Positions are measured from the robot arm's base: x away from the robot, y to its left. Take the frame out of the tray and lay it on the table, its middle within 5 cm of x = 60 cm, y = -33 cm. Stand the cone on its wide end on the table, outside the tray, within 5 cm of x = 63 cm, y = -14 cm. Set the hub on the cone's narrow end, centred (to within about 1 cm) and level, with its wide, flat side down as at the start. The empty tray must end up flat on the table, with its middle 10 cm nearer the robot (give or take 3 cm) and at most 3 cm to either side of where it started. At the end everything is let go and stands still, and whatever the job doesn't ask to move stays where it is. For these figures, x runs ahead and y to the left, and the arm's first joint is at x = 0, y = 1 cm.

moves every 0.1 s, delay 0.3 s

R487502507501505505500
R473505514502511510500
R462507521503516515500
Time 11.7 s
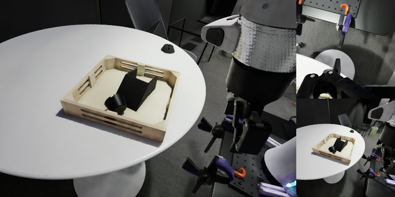C544 R550566296521598500477505403088e649458290

R458509525503519516500
R457509526503519517500
R457509525503520517500
R456509524503520517500
R456509524503520517500
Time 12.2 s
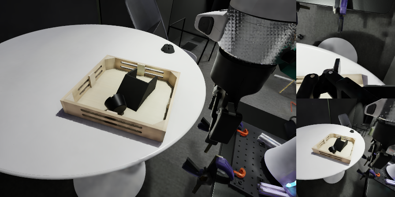C544 R537567302504600501462502408088e647458290

R456509524503520517500
R456509524503520517500
R456509525503520517500
R456510525503519516500
R469508519502514511500
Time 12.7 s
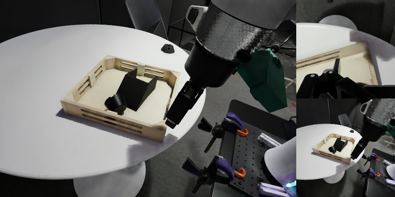C544 R521570310481598506442494419088e639457289

R471507517502513510500
R471505516502512510500
R471503516502512511500
R477502512501509508500
R479502510500508507500
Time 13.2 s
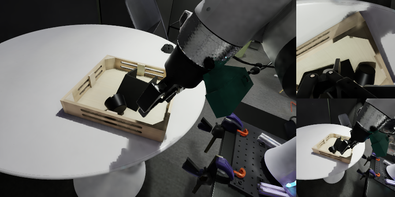C544 R509573317467593514429485431088e630456290

R480501510500507506500
R481500509501507506500
R482500508501506505500
R483500507500505505500
R484500507500505505500
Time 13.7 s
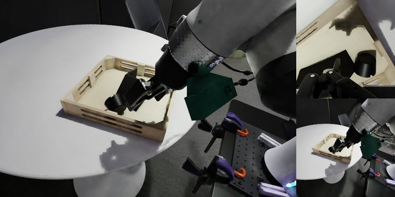C544 R503574321460590519425480437088e623456290

R485500507500505505500
R485500507500505505500
R488499506500504504500
R490498504499502503500
R492497503
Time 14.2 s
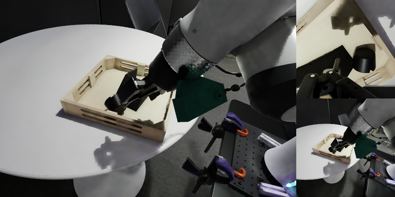C544 R499575323457588522422477441088e619456290

R493497502
R494497502
R495497502
R495498502
R495498502
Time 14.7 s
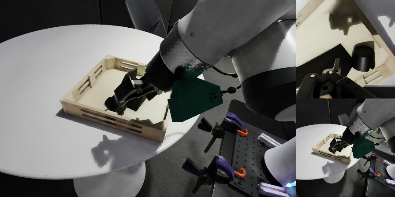C544 R497575323456587522422475442088e617456290

R495498502
R495498503
R495497503
R496498502
R496498502
R496498502
R496498502
R497498502
R497499502
R497499502
R498499502
R498499501
R498499501
R498499501
R498499501
R498499501
R498499501
R498499501
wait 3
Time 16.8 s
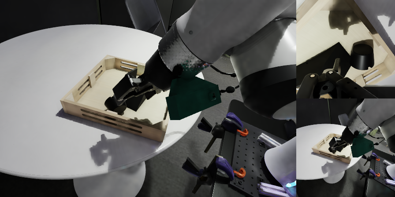C544 R497574324455587522422474443088e617456291

hold
hold
R491509507500500499484
R484516512500501499484
R482516513499501500486
R480516513
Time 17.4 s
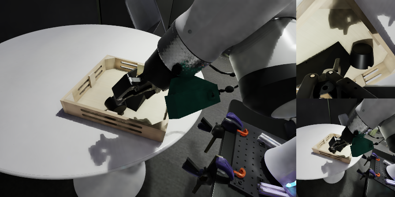C544 R496575324455587523422475443085e615456293

R484516506496500499500
R484512506497500501500
R483513507
R483515508
R486517506
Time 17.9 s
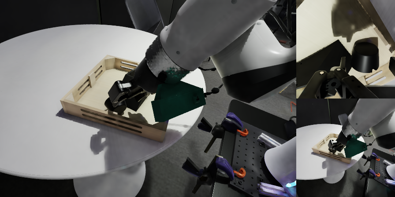C544 R491581328455586524422476442071e607457305

R489518502
R492518500
R494516500
R495514501502501498500
R495513502502501498500
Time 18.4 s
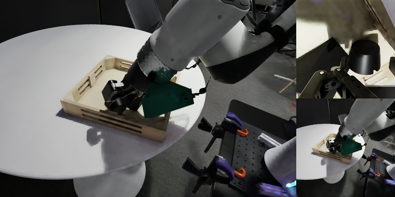C544 R486585331454586521423472443071e604461323

R496513503502501498500
R496513503502501498500
R498511502502501497500
R499508501502500497500
R500506500502500498500
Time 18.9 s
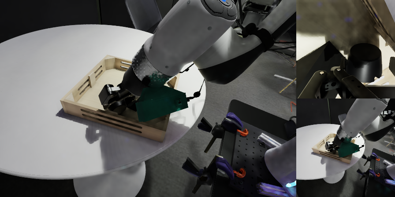C544 R485588331454586521422472444071e602463329

R501505500503500498500
R502505501503500498500
R502505501503500498500
R502504501503500498500
R502504501503500498500
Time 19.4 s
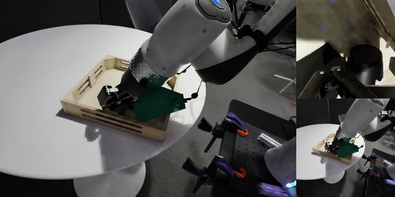C544 R484589331454586520422472444071e601464331

R502504500503501498500
R502504500503501498500
R502504501503501498500
R502504501503500498500
R502504502503500498500
R502504502503500498500
R502504501503500497500
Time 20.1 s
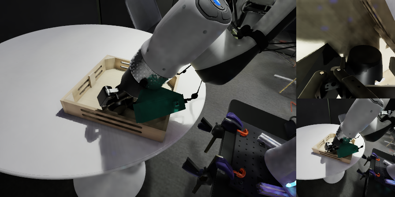C544 R484589331454586520422472444071e601464331

R502504501503500497500
R502504500503500498500
R502503501
R502503501
R502502502
R502502502
R502502501
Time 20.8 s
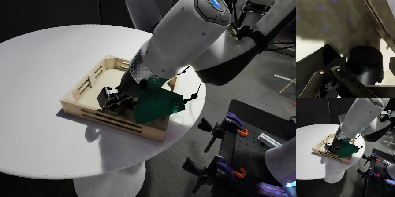C544 R484589331454586521422473444071e600464331

R502502501
R502502501
R502502501
R502502501502500498460
R501502501502500498460
R501501501501500499460
R501500501501500499460
R501500501501500499460
R501500501501500499460
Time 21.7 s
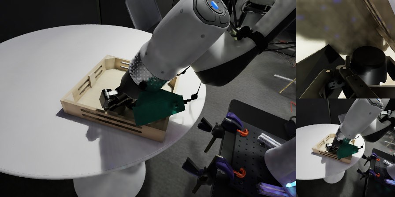C544 R484590331455587522422474443058e600464331

hold
hold
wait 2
R502479501
R502457501
R503447503498501500490
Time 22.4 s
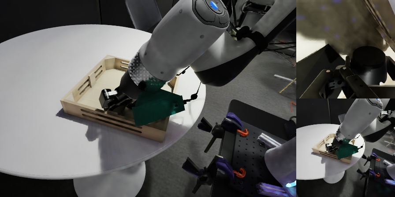C544 R484590331455587522422474443058e601464329

R508452509498502502490
R514467515498503501490
R516474521498504501490e529491490
R517482529492506501490e531500527
R514481534484509502490
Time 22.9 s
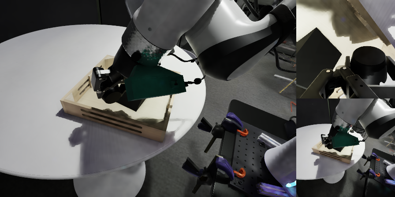C544 R481575331456588517420470448058e606460322

R511483535477511504490
R508485532473511504490
R507488529472511505490
R506491528472511505490
R505492528472511505490
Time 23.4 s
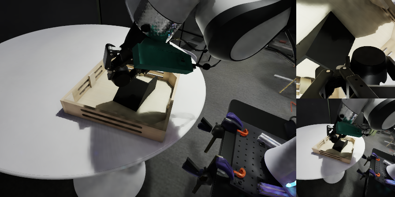C544 R487570344458590511413464465058e616460327

R505493529472511505490
R504492530472511505490
R504492531473511505490
R504491532473512505490
R504490533473512506490
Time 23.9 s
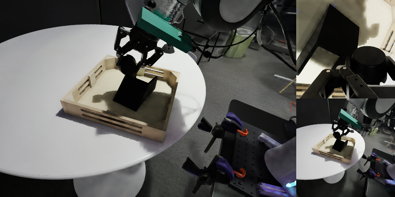C544 R491570356456589490411455494058e626468347

R503490534474512506490
R504490535474512506490e526538533
R504490536474513506490
R504490537474513506490
R504490537475513506490
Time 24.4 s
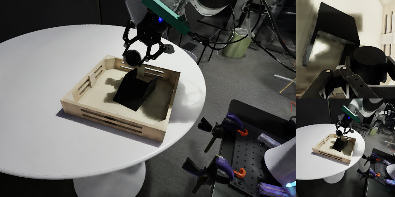C544 R494571368450582471413456524058e634480361

R504490538475513506490
R505490539475513505490
R505490540475514505490
R506491541474515505490
R506492541474515504490
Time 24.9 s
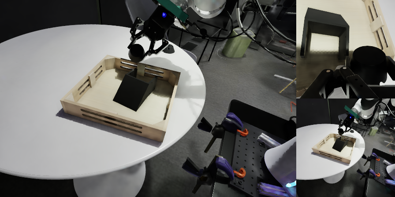C544 R496571381442569457421465550058e641491369

R506497541473516504490e513534514
R506501541473516504490
R506511540475515503490
R506519538476514503490
R504516531481511502490
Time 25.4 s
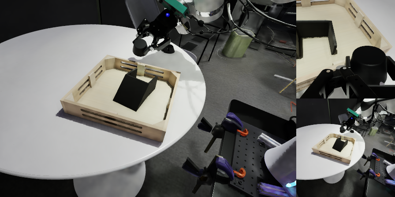C544 R499572394431553450433481572058e645503375

R501519523485508502490
R499518517490506501490
R498517514492505501490
R498514513494504500490
R499511513496504500490
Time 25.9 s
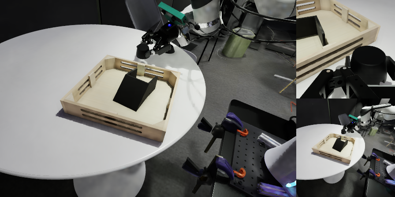C544 R501582402425541449442495581058e647514379

R500508513497503501490
R500503513498503501490
R500502512498503501490e498502501
R501503511e497501501
R501504510
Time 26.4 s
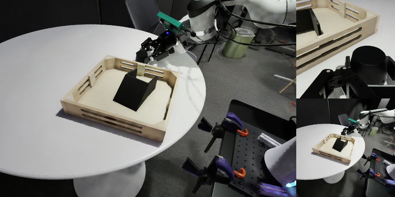C544 R501589403424538448444500583058e646519380

R501505510
R501504510
R501503511
R502503511
R502503510
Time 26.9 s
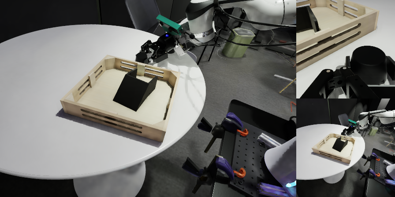C544 R500591403423537448444501583058e646520381

R503503510
R503503510
R503503510
R503503510
R503503510
R503503508
R502503505
R502503502
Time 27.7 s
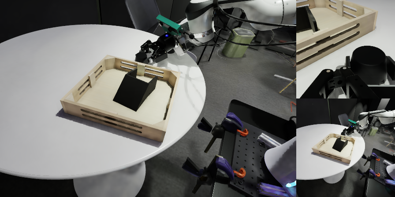C544 R500591404423537449445501583058e645520381

R501503501
R501503501
R501503501
R501503500
R501503500
R501503500
R501502500
R501502500
R501502500
R501502500
R501502500
R501502500
R501502500
R501502500501500499531
R501502500501500499531
R501502500501500499531
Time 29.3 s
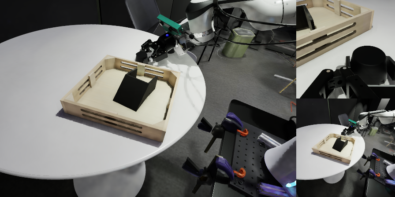C544 R500591405422537449446500584058e645521381

R500499500501500500521
R498494501501500500512
R498493501
R498493501
R498493500
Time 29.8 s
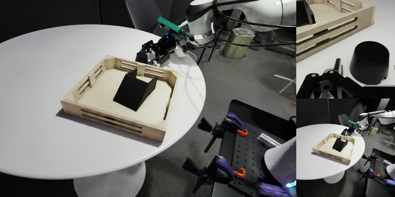C544 R501593405422537449445500584088e645521381

R498493500
R498493500
R498493500
R498493500
R498493500
R506472506501501498500
R515452513502501495500
R521448518505503487500
R525451518507504479500
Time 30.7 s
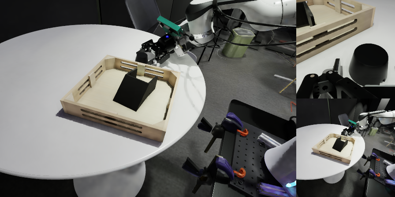C544 R500591406422537449445499584088e645518380

R525465514509504473500
R523476510510504470500
R521484508511505468500e465423463
R520488510511506468500e460430462
R521490513511506468500
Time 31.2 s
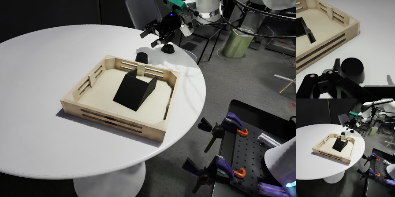C544 R504573415427554458450499586088e643502374

R522488517511507468500
R523486520511507469500
R523485521511508469500
R522484521511508470500
R521484521511509471500
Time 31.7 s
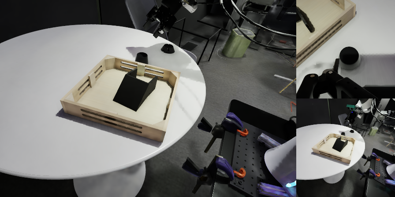C544 R508566419448581472454501589088e631482363

R521484521510509472500
R521485520510509472500
R520486521510509473500
R519486521509509473500
R515493515506507481500
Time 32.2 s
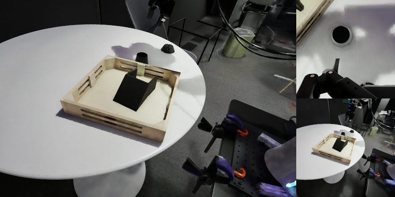C544 R512558426477597491461500592088e617474355

R511500510502506488500
R510508507499505494500
R511512506497504496500
R511513505497503497500
R508513503497503497500
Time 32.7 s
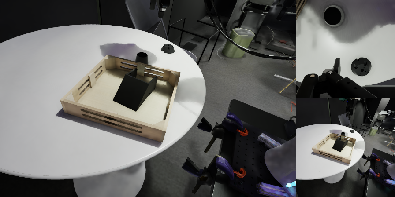C544 R514552430498600503466497594088e609474352

R507513502497502498500
R506513502497502498500
R506513501497502498500
R506512501497502498500
R506512501497502498500
R506513501497502498500
R506513502497502498500
R506513501497502498500
R506512502497502498500
R506513501497502498500
R506513501497502498500
R506513501497502498500
R506513501497502498500
R506513501497502498500
R505512502497502498500
R503509502498502499500
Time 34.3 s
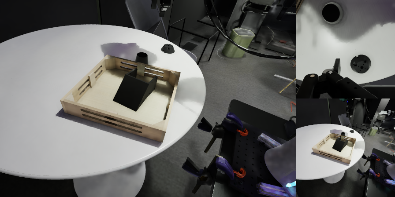C544 R515552430498600503467497594088e608474353

R501504502
hold
hold
hold
hold
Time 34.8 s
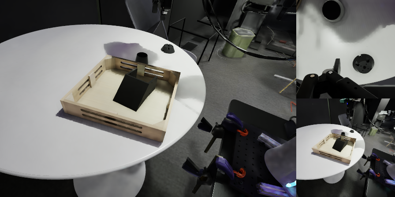C544 R517555431500600501468499595088e608475354

hold
hold
hold
R507513504
R514524509
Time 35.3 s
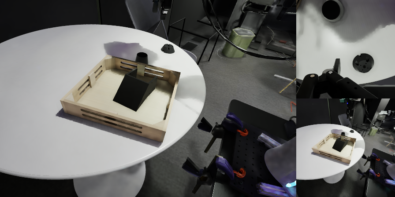C544 R517555431500600500469500595088e609476354

R518530512
R522536515
R523539516
R521536514501498502500
R522536514501497502500
R522537515502497502500
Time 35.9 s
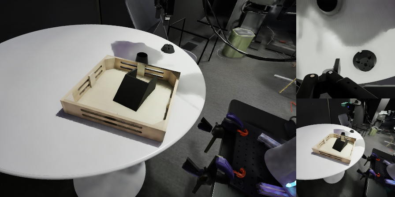C544 R523564435502600499471502596088e610478357

R520533514502496502500
R520536513502496502500
R520537513502496503500e505502503
R517533511502496503500e504501502
R513532507502496502500
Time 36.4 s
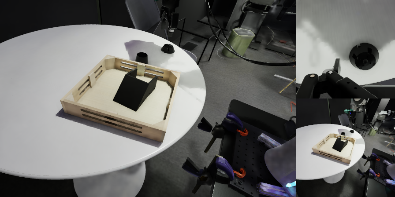C544 R531577440502600498472502596088e613480361

R506528503501497502500
R501524501502496502500
R500518501502496502500
R500515501502496502500
R500514502502497502500
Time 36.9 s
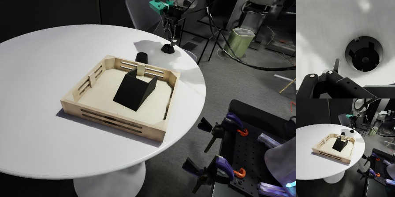C544 R536589443502600498472503596088e614483363

R501513502502497502500
R501513502503497502500
R500512501503497502500
R500512501502497502500
R500511501502498502500
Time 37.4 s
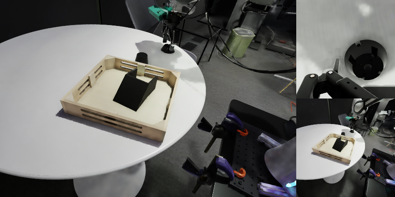C544 R536594443502600498471503596088e613485365

R500509501502498502500
R500506502503498502500
R501504502503498502500
R501502501503498502500
R501502501502498502500
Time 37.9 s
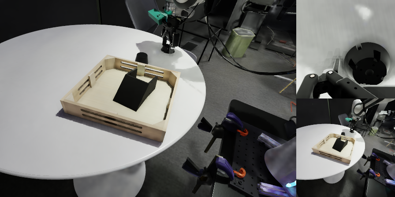C544 R536597443502600498470503595088e613486366

R501502500502498502500
R501502500502498502500
R501502500502498502500
R501502500502498502500
R501502500502498502500
R502501500
R503499500
R504498499
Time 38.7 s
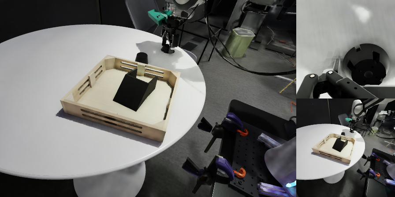C544 R535598443500600499470501595088e613486366

R504498498
R504498498
R504498498
R504498498
R504498498500499499460
R504498498500499499460
R504499498500500500460
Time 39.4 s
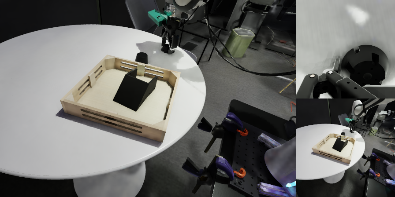C544 R535598444500600500469500595088e613486365

R503503498499500500460
R502503498499500500460
R502503498499500500460
R502503498499500500460
R502503498
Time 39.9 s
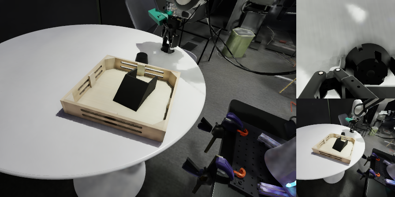C544 R535596444500600501469499595073e613485364

R502503498
R502503498
R502503498
R499483495
R497463493
R487459482
R478459472
R472466463
R470476459
R469482458498502498490
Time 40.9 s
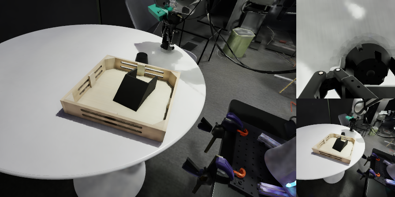C544 R532589442499600502468498595073e613482362

R469485458498503498490e483488482
R478488469498504498490e486491485
R478487470499504498490
R477486470499504498490
R473486466499504498490
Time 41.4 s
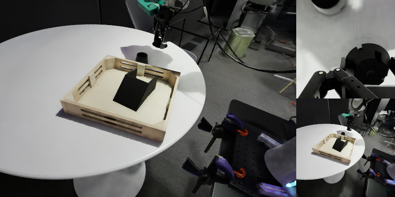C544 R521585429499600501465499594073e609478357

R479488473499504498490
R477488470499504498490
R477488470499504499490
R476488469499504499490
R478488471499504499490
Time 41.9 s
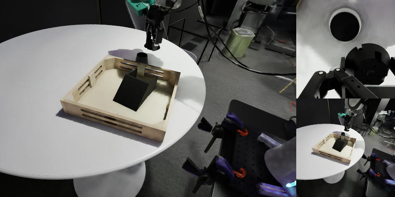C544 R512583419499600501465499594073e605476354

R483494477499504499490
R488500483498504498490
R492503488498504498490
R494505491499504499490e493502499
R493506493499503499490e492503500
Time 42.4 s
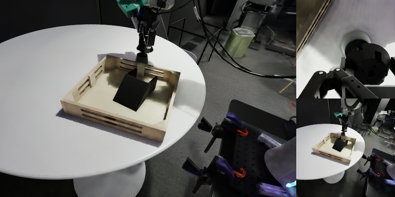C544 R504582410499600501466499594073e601476351

R493504495499503500490
R491504496499503500490
R491504498499504501490
R491506499499504501490
R490505499499504502490
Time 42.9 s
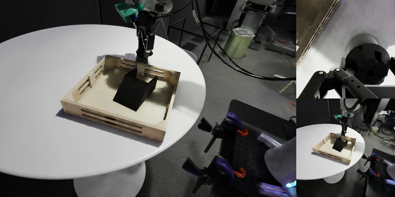C544 R504585408501600501466500594073e600476351

R490503499499504502490
R490501499500503502490
R490499499500503501490
R490498499500503501490
R491498499500503501490
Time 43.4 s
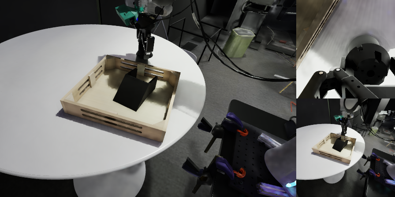C544 R504587408501600500466500594073e600477351

R491498499500503501490
R491498499500503501490
R491498499500503501490
R491498499500503501490
R492498500500503501490
R493498501
R495498502
R496499503
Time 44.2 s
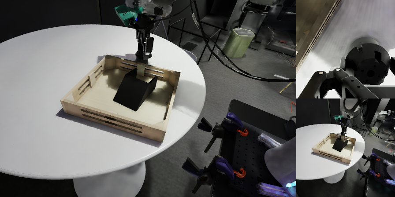C544 R503587407501600501468500595072e600477351

R497499503
R497499503
R497499503
R497499503
R497499503
R497500502
R498500501
hold
